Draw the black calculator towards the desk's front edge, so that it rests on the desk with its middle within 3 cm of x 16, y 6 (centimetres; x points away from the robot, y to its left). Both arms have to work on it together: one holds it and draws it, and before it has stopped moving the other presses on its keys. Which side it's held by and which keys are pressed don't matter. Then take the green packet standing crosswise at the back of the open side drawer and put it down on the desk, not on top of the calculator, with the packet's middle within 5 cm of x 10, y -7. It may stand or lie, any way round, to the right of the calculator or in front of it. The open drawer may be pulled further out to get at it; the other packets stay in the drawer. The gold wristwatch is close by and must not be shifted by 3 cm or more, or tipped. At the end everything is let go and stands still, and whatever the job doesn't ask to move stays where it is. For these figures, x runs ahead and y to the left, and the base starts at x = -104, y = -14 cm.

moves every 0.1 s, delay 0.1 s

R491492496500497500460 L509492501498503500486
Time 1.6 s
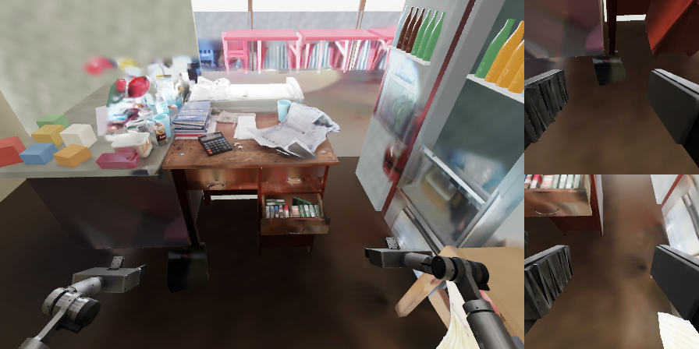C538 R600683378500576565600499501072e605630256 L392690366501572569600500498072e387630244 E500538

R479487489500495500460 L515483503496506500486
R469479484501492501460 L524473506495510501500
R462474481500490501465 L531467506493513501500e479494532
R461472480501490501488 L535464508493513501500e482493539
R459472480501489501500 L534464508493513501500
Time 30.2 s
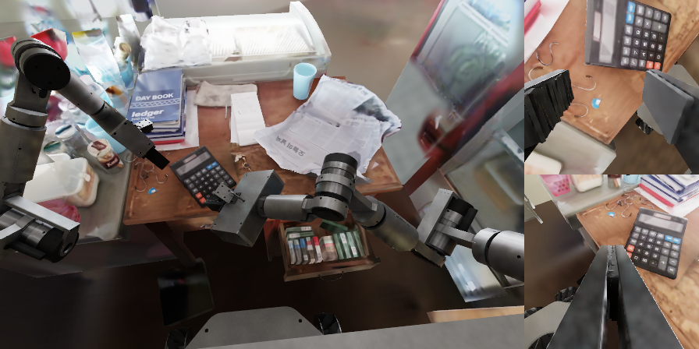C557 R472631315432564535545500589000e585621286 L435632348529595508572484433064e391606294 E495557

L499499499
L499498498
L499498498
L499498498
L499499499
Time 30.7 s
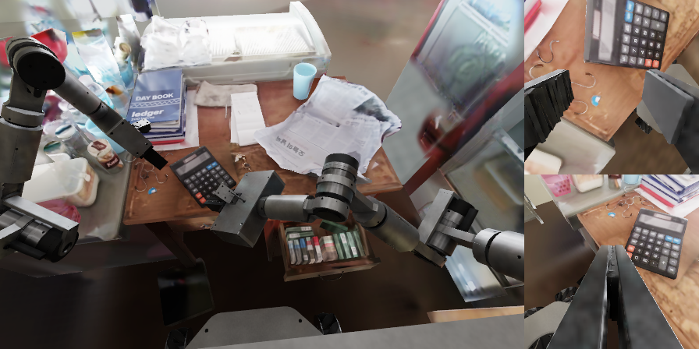C557 R473631314431564535545500589000e585621286 L434631347529595508572484433064e391606294 E495557

L499499499
L499499498
L499499498
L499499499
L499499499
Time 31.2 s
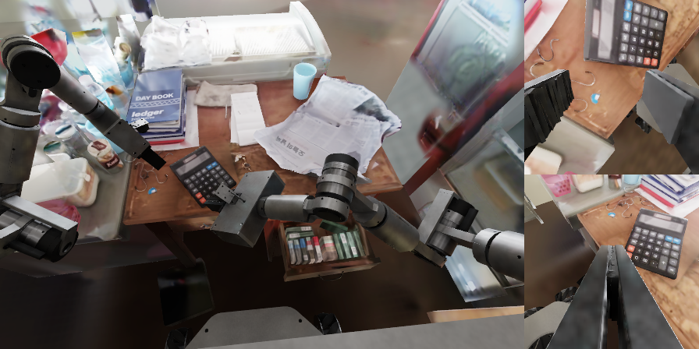C557 R473631314431564535545500589000e585621286 L434630346529595508572484433064e391606294 E495557

L499499499
L499499499
L499499498
L499499498
hold
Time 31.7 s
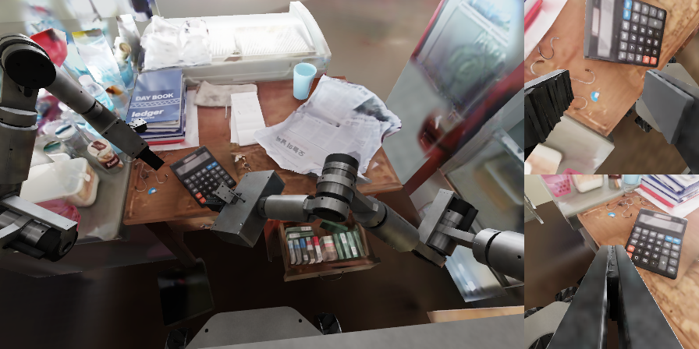C557 R473631314431564535545500589000e585621286 L433629345529595508572484433064e391606294 E495557

hold
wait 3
R504509500500499497500e503500502
R516531501501496491500e513501503
R535558502502492484500e527503502
R555580501501489477500e538503502
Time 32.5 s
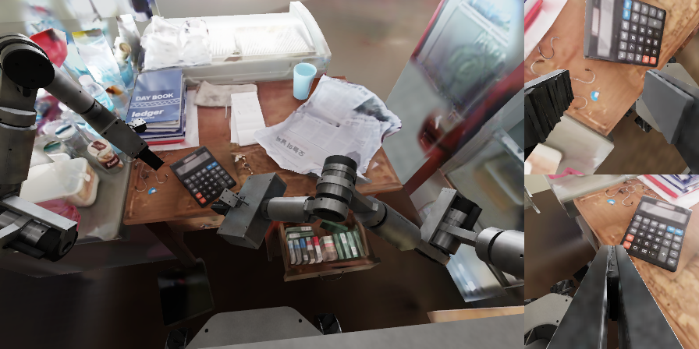C557 R478642315438572532538492592000e590619288 L432627346529595508572484433064e389604294 E495557

R574594498499486473500e546501501
R592598493497485471500e553498500
R607595488495485471500e555495498
R615584485493485472500e554491496
R614569482491486475500e549489495
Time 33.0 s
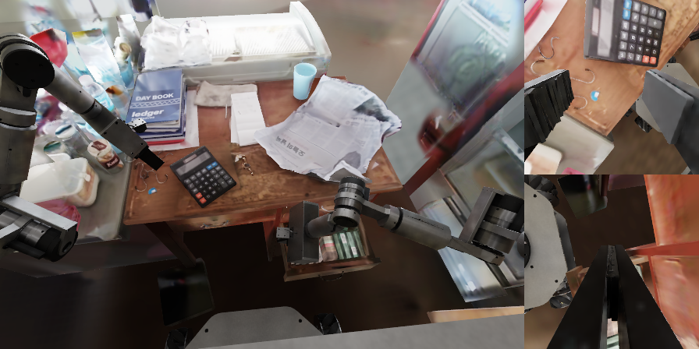C557 R529692310477596513502487599000e615618287 L432627346529595508572484433064e389604294 E495557

R601551481491489480500e542488495
R580534483493492485500e531490496
R547518489496496491500e518494497
R517507496498499497500e506498499
R503502499
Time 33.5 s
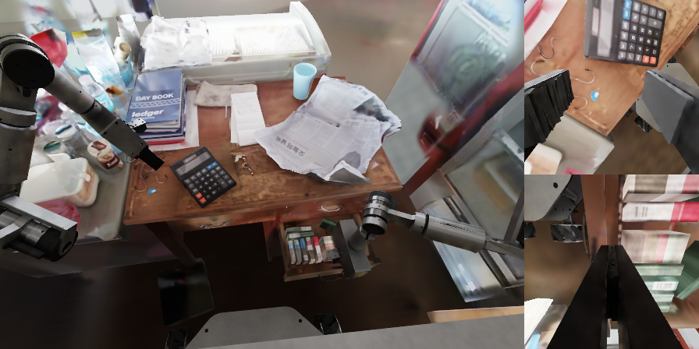C557 R564708303500600500487500599000e630614286 L432627346529595508572484433064e389604294 E495557

hold
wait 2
R500501499500500500540
R500502499500500500540
R501503499500500500536
R501503499500500500518
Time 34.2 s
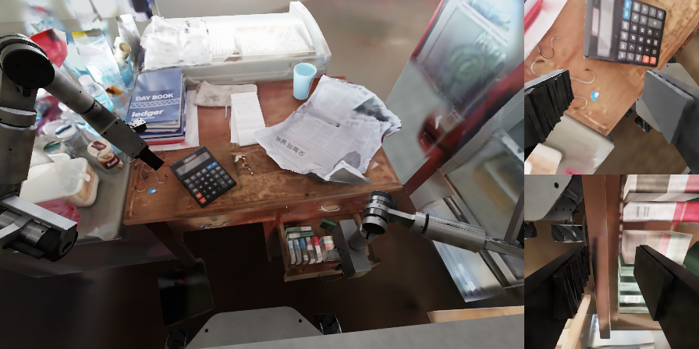C557 R564709303500600501487499599048e630614286 L432627346529595508572484433064e389604294 E495557

R501503498
R501502499
R501503499
R501503499
R501503498
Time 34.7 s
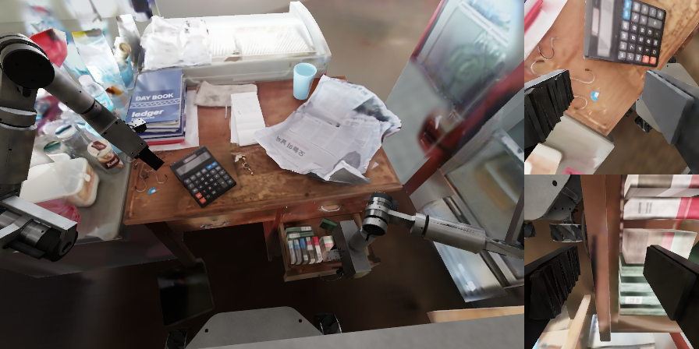C557 R564710303500600501487499599058e631614285 L432627346529595508572484433064e389604294 E495557

R500503498
R500503498
R501503499
R501502499
hold
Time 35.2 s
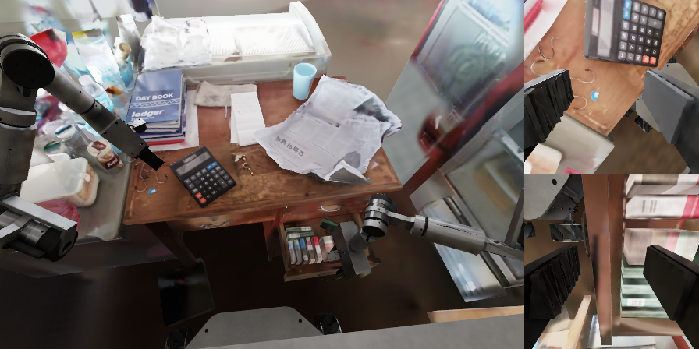C557 R565711303500600501487499599058e630614285 L432627346529595508572484433064e389604294 E495557

R500502499
R500503499
R500503499
R500503500
R500504500
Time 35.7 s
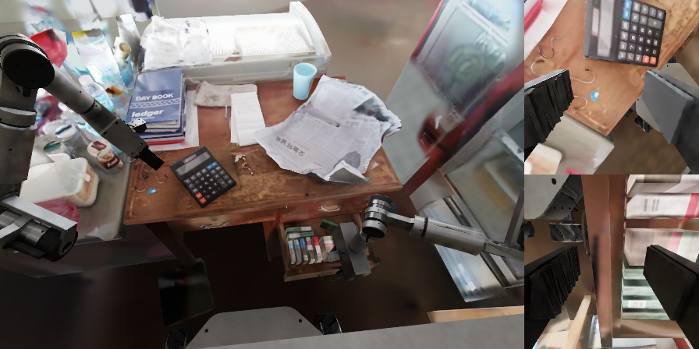C557 R565712302500600501487499599058e630614284 L432627346529595508572484433064e389604294 E495557

R500504499
R500503499
R500503500
R500503499
R500503499
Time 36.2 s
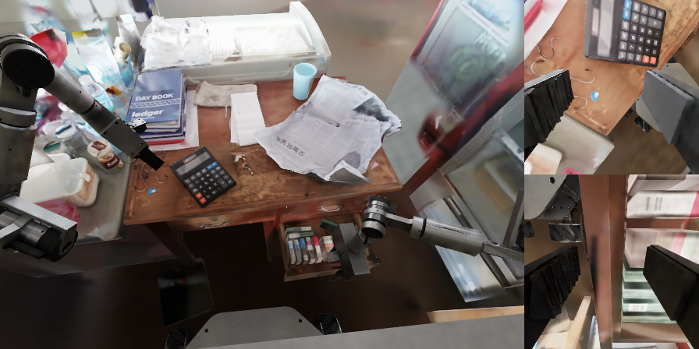C557 R565713303500600501487499599058e630615284 L432627346529595508572484433064e389604294 E495557

R500503499
R500503500
R500503500
R500503499
R500504499
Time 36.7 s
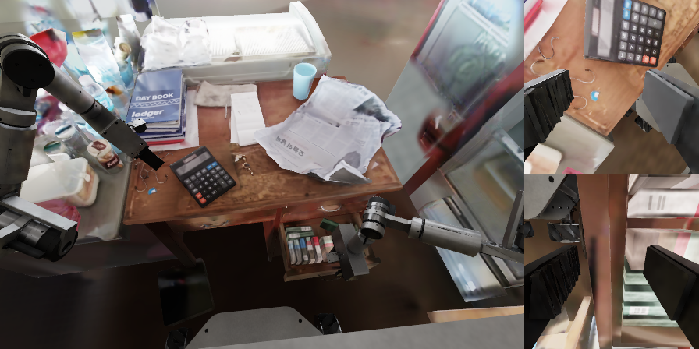C557 R565715302500600501487499599058e629615284 L432627346529595508572484433064e389604294 E495557

R500504499
R500503499
R500503499
R500503500
R500503500
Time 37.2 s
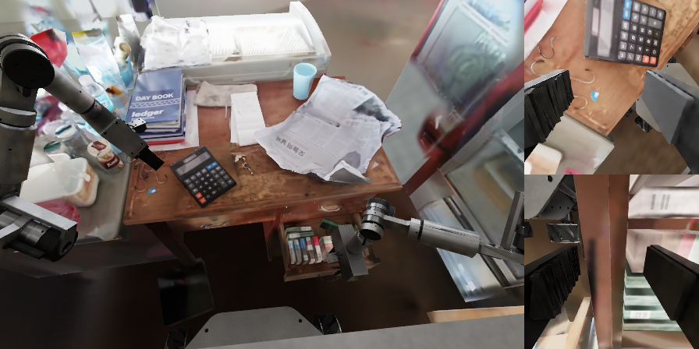C557 R565716302500600501487499599058e629615284 L432627346529595508572484433064e389604294 E495557

R500503499
R500503499
R500503499
R500502499
hold
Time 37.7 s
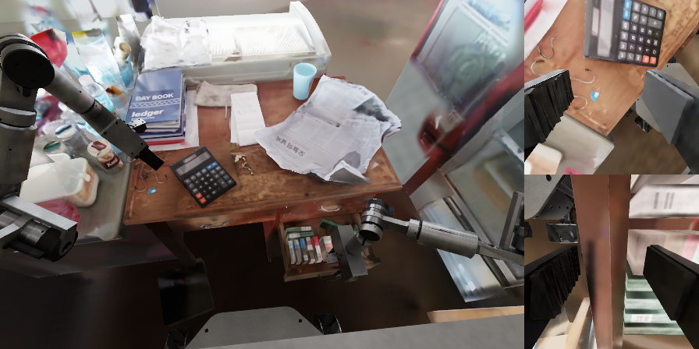C557 R565717302500600501487499599058e629615284 L432627346529595508572484433064e389604294 E495557

hold
hold
R501501499500500500482
R500501498500500500482
R500501496500500500494
R501500496
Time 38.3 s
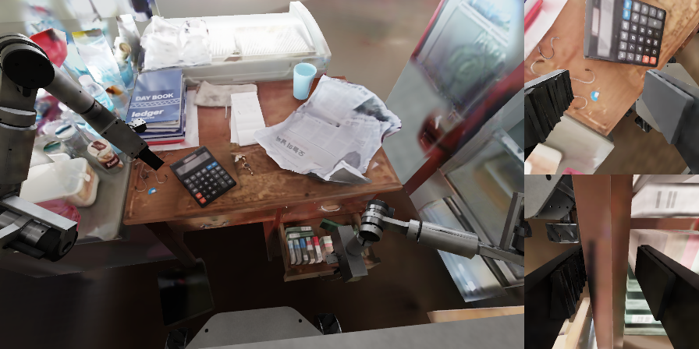C557 R565718302500600501487499599042e629616283 L432627346529595508572484433064e389604294 E495557

R501501494
R501501493
R501500491
R501500489
R502501486
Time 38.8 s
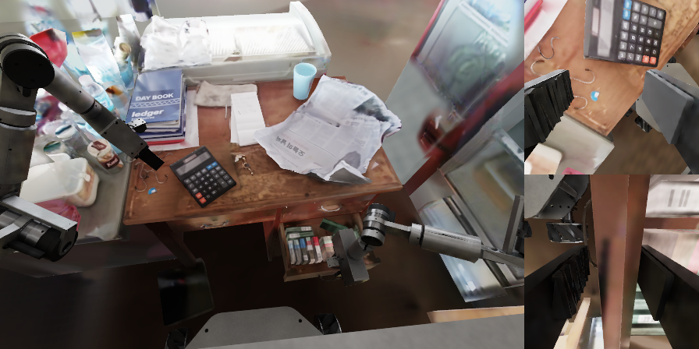C557 R565718300500600502487498599041e630616282 L431627346529595508572484433064e389604294 E495557

R503501484
R502501485
R502501485
R502501485
R502501485
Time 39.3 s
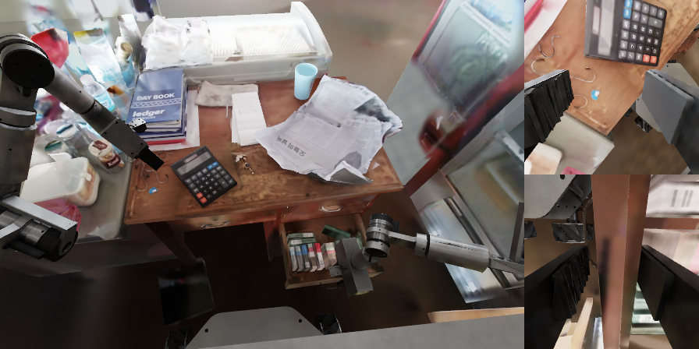C557 R566718292500600502487498599041e632616278 L432627346529595508572484433064e389604294 E495557

R502501485
R502501484
R502501484
R502501484
R502501484
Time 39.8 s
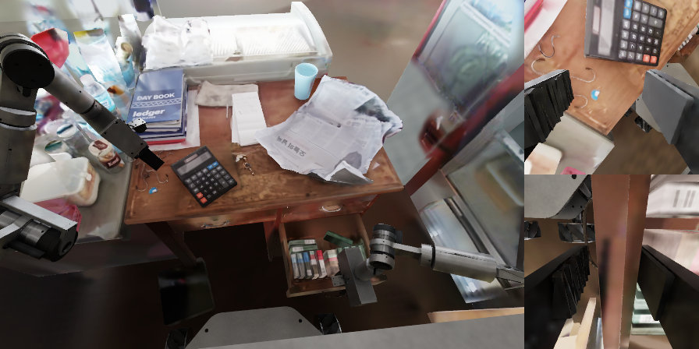C556 R571718288500600502488498599041e637616276 L436627348529595508572484432064e393604297 E495557

R502500485
R501500487
R501501488
R500495495
R500489500
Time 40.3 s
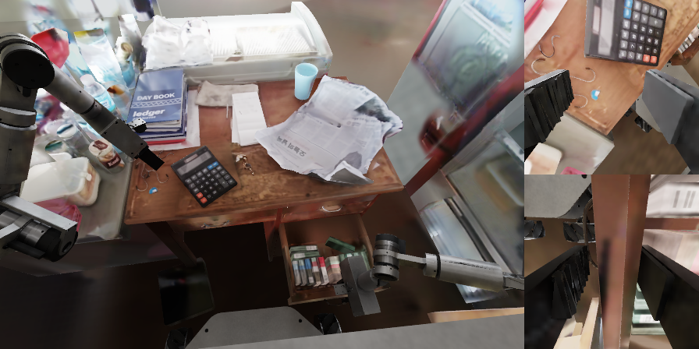C556 R572718282500600502488498599041e639616273 L436627348529595508572484432064e393604297 E495557

R500483502
R499478503
R501479511500505503500
R503481520501509506500
R505480524501510506500
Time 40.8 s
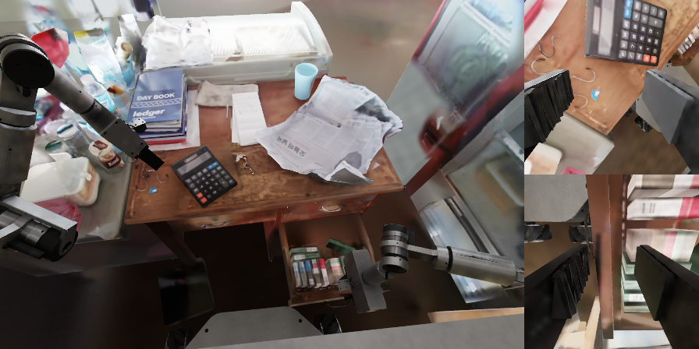C556 R572707286496600501494498600041e643613275 L436627348529595508572484432064e393604297 E495557

R505480524501511507500
R504483522501510506500
R505485517500508504500
R503492509500504503500
R502499502
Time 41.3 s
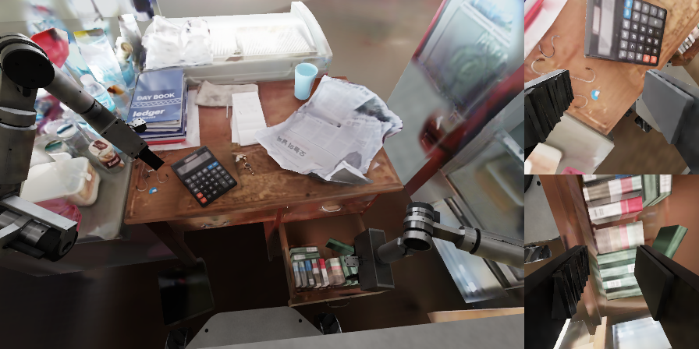C556 R574698296487599504509497600041e651607276 L436627348529595508572484432064e393604297 E495557

hold
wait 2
R499505503500502501500e499501499
R496515513498506505500e499502498
R496526528497512509500e498502498
R502531542500517510500e498502498
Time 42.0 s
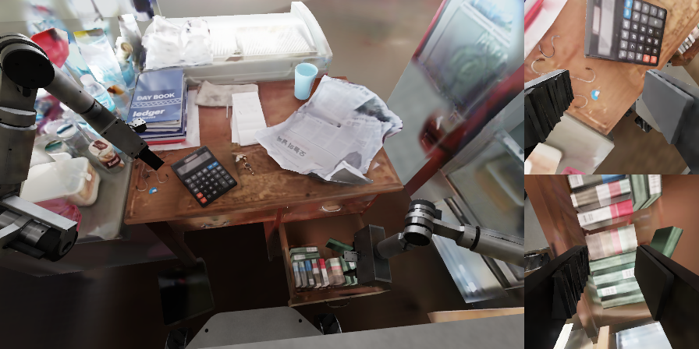C556 R572702301480598504516500599041e652607275 L436627348529595508572484432064e393604297 E495557

R510531550502519510500e498502497
R517525547503517507500e498502498
R516516531503512503500e499501499
R507506510501504501500e500500499
hold
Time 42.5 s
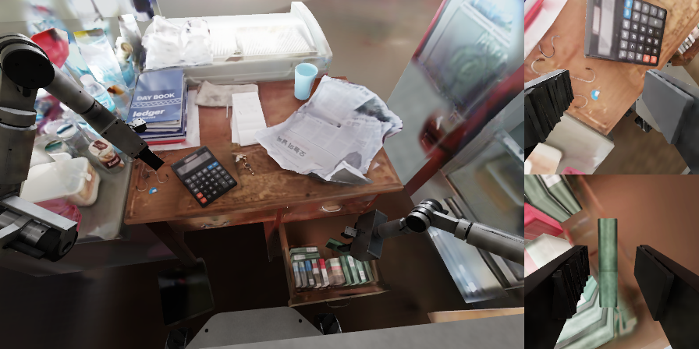C556 R577714323469594515542499591041e651607275 L436627348529595508572484432064e393604296 E495557

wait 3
R501501500
R501502500
R501503500500499500500
R501503499
R502503499500499500500
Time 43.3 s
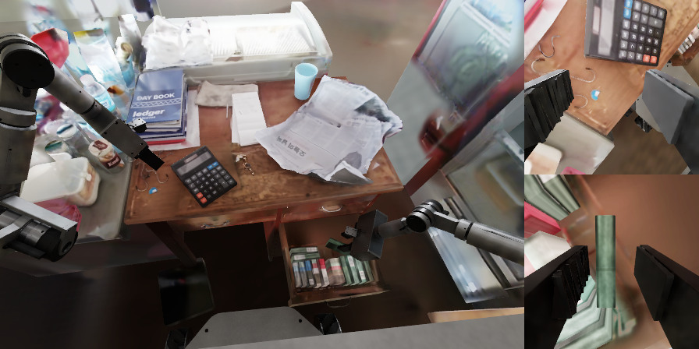C556 R578715322469594514541499591041e651608274 L436627348529595508572484432064e393604296 E495557

R502503500
R501503500
R500503499
R500502499
R500503499
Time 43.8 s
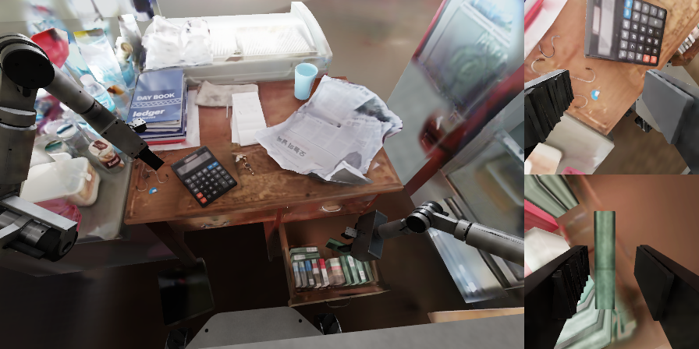C556 R578716322469594514541499591041e650608275 L436627348529595508572484432064e393604296 E495557

R500503500
R500503500
R500503499
R500503499
R500503500
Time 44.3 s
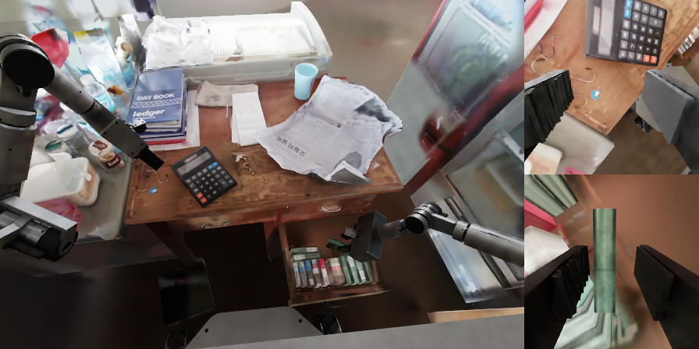C556 R578718322469594514541499591041e650608275 L436627348529595508572484432064e393604296 E495557

R500502500
R500503499
R501503499
R501503499
R500503500
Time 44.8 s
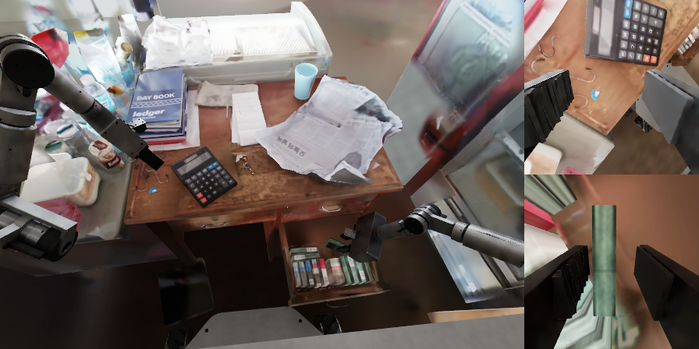C556 R578719322469594514541499591041e649609275 L436627348529595508572484432064e393604296 E495557

R500503499
R500503500
R500503500
R500503499
R500503499
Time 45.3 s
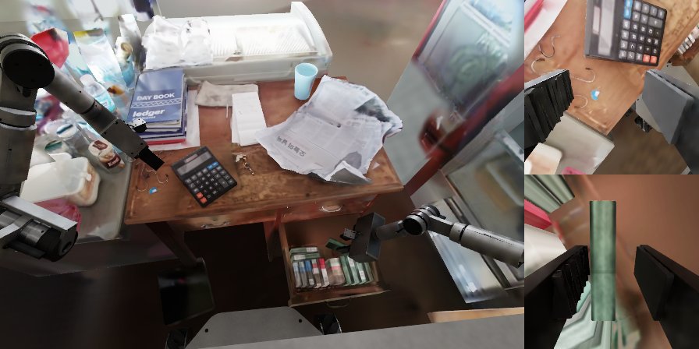C556 R578720322469594514541499591041e648609275 L436627348529595508572484432064e393604296 E495557

R500503499
R500503499
R500503500
R501503500
R501503499
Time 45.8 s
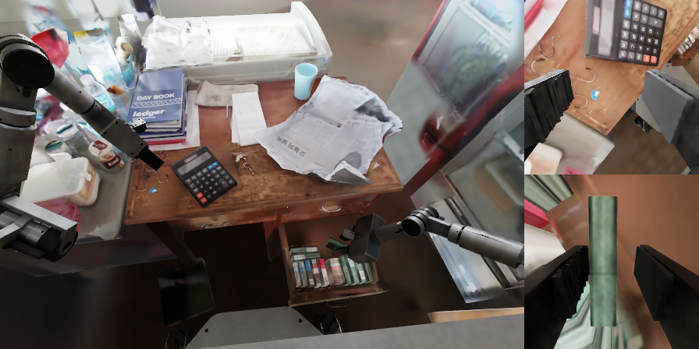C556 R578722322469594514541499591041e647610275 L436627348529595508572484432064e393604296 E495557

R500502499
hold
hold
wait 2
R500501499500499500474
R501501500500500500474
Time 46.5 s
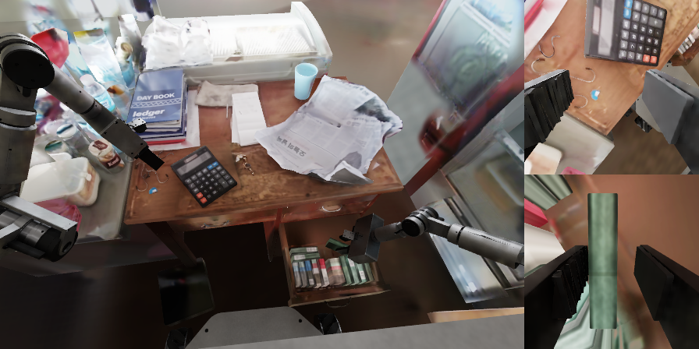C556 R578722322469594514540499592032e647610275 L436627348529595508572484432064e393604296 E495557

R501500500500500500492
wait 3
R500501499500500500506
hold
R500488500
R500475500
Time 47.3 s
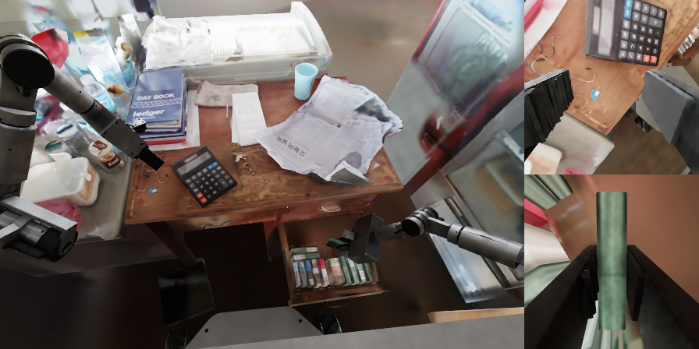C556 R577720322469594514540500592019e649609275 L436627348529595508572484432064e393604296 E495557

R497463499
R493455498
R482455498
R476459496
R469461495
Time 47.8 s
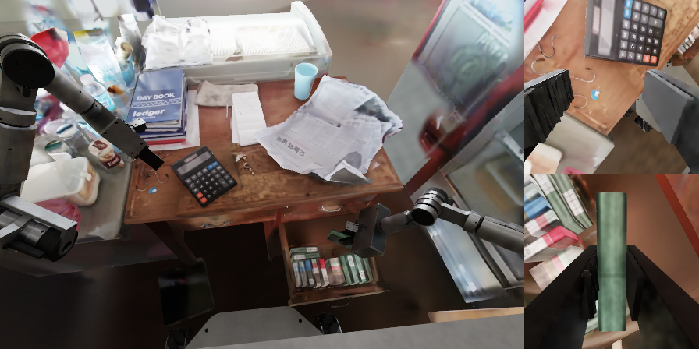C556 R571698320469594514540500592019e652605277 L436627348529595508572484432064e393604296 E495557

R464462493
R463464494
R463464494500498500500
R465467496500494501500
R467469498501492501500
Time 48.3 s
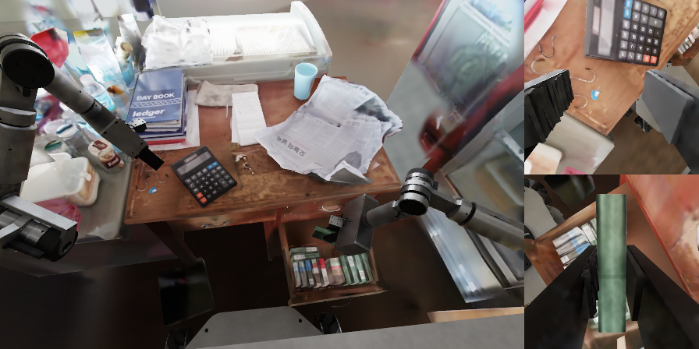C556 R553679317469594512536500593019e644609284 L436627348529595508572484432064e393604296 E495557

R471472499501488501500
R473475500500484501500
R474476501500483500500
R475477501501482501500
R474475503501484501500
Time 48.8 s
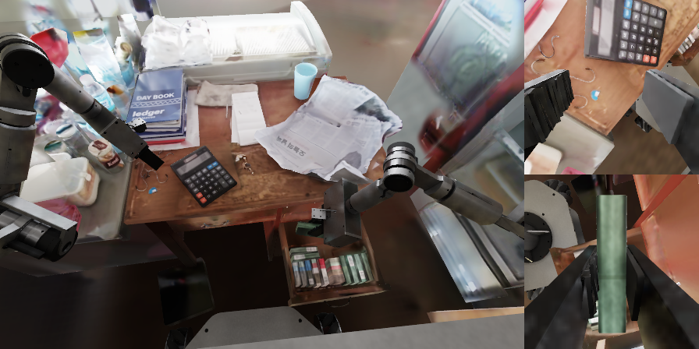C556 R539665316466594503507499600019e631609298 L436627348529595508572484432064e393604296 E495557

R474474504500486500500
R470470508500490501500
R468468511500494501500
R466465513500496500500
R464463515e451494516
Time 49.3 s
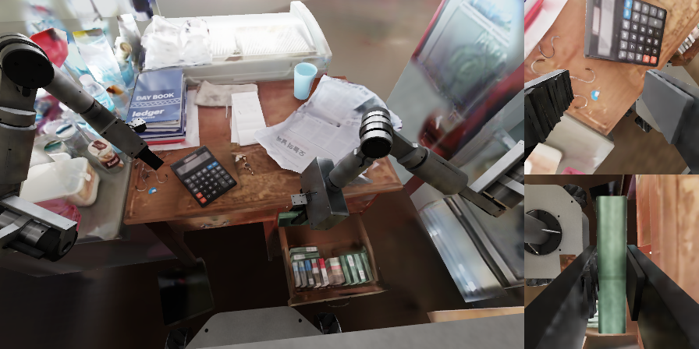C556 R525651320467594497491500600019e617606309 L436627348529595508572484432064e393604296 E495557

R471471512e460499506
R479480506
R489491502
R496498501
hold
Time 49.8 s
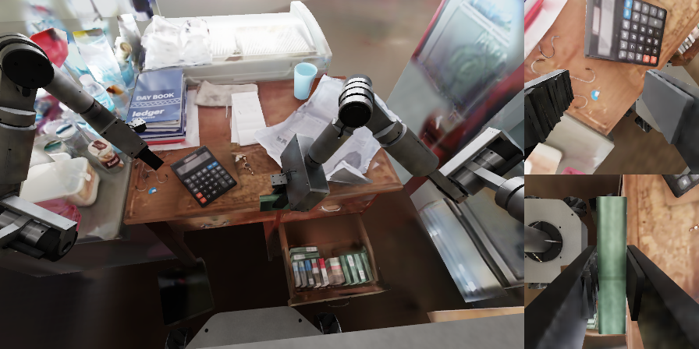C556 R515640324466594497489499599019e600604314 L436627348529595508572484432064e393604296 E495557

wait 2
R495500506501501501500e496502499
R483500521502502502500e483503496
R471504533501502502500e469504493
R468511534e461503490
R471516526499500500500e460502488
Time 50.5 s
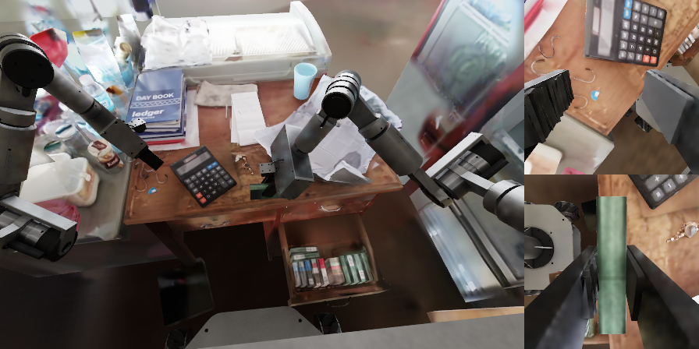C556 R507642335465594500492497600019e592604313 L436627348529595508572484432064e393604296 E495557

R478519514498498498500e466501488
R487515504498498498500e478500492
R495505500e492501496
hold
hold
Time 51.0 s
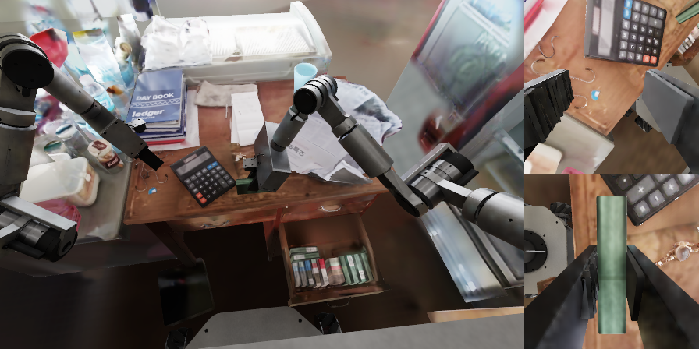C556 R499647341466594498490499600019e579605308 L436627348529595508572484432064e393604296 E495557

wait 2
R500502500
R500503500
R500503500
R500503500
R500503500e493504491
R500503499e492505490
R498503498
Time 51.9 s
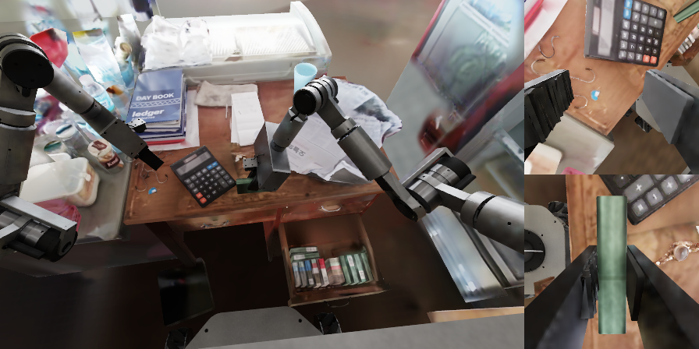C556 R499649342466594498490498600019e578606307 L436627348529595508572484432064e393604296 E495557

R499503500
R500503500
R500503500
R500503500e495503493
R500503499e494504492
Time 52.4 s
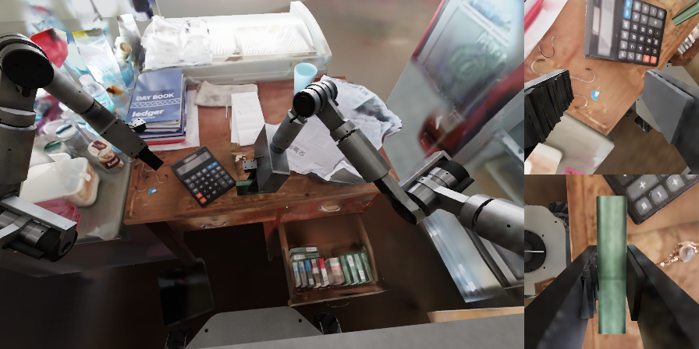C556 R499650341466594498490499600019e578606305 L436627348529595508572484432064e393604296 E495557

R499502499
R500503500
R500503500
R500500500
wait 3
R500501500500500500526
R500501500500500500526
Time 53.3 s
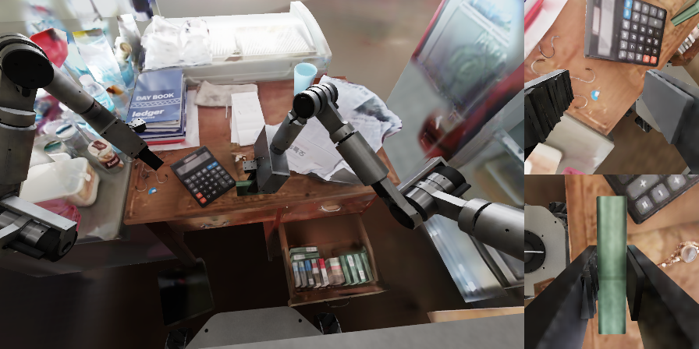C556 R499650341466594498490499600029e576607304 L436627348529595508572484432064e393604296 E495557

R500501500500500500505
hold
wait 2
R500494500
R500488500
R500481500
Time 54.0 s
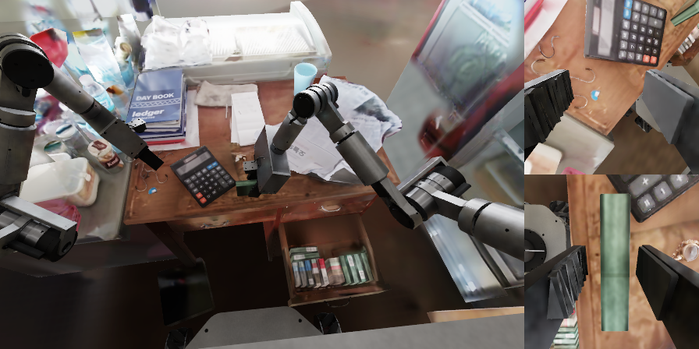C556 R499650341466594497490499600045e576607304 L436627348529595508572484432064e393604296 E495557

R499475500
R508471496
R517468492e499500500
R523466489e501501498
R526465486
